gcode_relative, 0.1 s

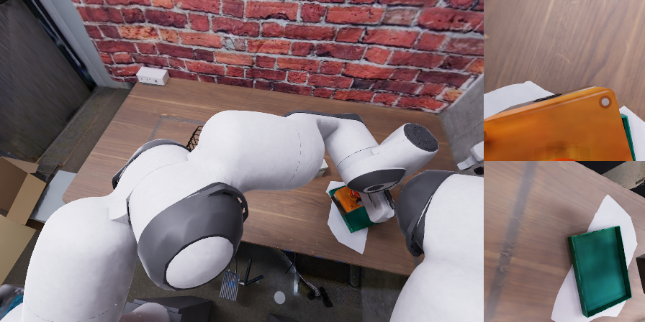R 535 -540 274, -12 43 -90, -24 86 44, 78. L 461 -287 166, 0 -1 -100, 95 31 0, 38. Camera 146 4 791, 50 9 -86, 19 -98 0

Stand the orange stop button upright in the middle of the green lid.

T1 G91 G1 X0.0 Y0.0 Z0.0 A0.0 B0.0 C0.0 S77.8
T2 G91 G1 X1.7 Y-6.2 Z-2.3 A0.1 B0.1 C-0.1 S30.3
